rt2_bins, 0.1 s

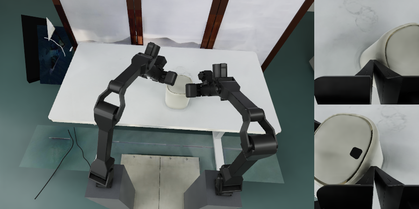R 416 -128 118, 50 45 -74, 35 -89 -30, 0. L 468 17 123, 32 -51 -80, -49 -81 32, 1. Camera -161 36 864, 54 2 -84, 6 -100 2

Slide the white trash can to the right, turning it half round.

0 131 124 129 128 130 126 255 126 126 127 127 125 127 255
